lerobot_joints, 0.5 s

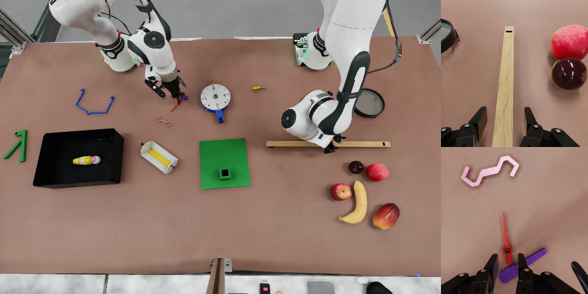R joints 43 5 8 -156 -3 162 97, 244 -206 51, 0 -1 -100, -67 -74 1, 29. L joints -39 30 17 -125 47 124 -148, 486 525 50, 1 77 -64, 100 -2 0, 51. Camera 819 26 939, -33 -2 -94, 0 100 -2
{"right_j1.pos": 43.1, "right_j2.pos": 5.3, "right_j3.pos": 8.0, "right_j4.pos": -155.6, "right_j5.pos": -2.7, "right_j6.pos": 162.2, "right_j7.pos": 97.2, "right_grip.pos": 32, "left_j1.pos": -38.5, "left_j2.pos": 29.8, "left_j3.pos": 17.4, "left_j4.pos": -125.1, "left_j5.pos": 47.2, "left_j6.pos": 123.5, "left_j7.pos": -148.4, "left_grip.pos": 56}

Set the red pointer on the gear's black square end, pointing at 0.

{"right_j1.pos": 42.6, "right_j2.pos": 12.7, "right_j3.pos": 7.1, "right_j4.pos": -153.8, "right_j5.pos": -6.4, "right_j6.pos": 167.4, "right_j7.pos": 94.5, "right_grip.pos": 33, "left_j1.pos": -38.5, "left_j2.pos": 29.8, "left_j3.pos": 17.4, "left_j4.pos": -125.1, "left_j5.pos": 47.2, "left_j6.pos": 123.5, "left_j7.pos": -148.4, "left_grip.pos": 56}
